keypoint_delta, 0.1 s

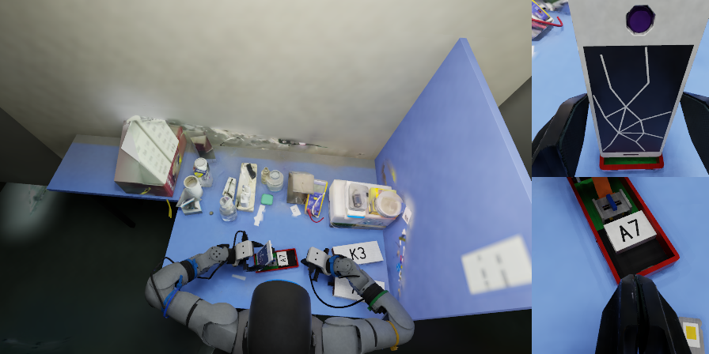R 148 965 208, -71 66 25, 33 -1 94, 0. L 2 918 217, 90 42 11, 13 -1 -99, 64. Camera 1026, 1 87 50, 100 -2 0

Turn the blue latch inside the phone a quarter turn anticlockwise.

R488498510504509483501509484 L489509499507474512512473488
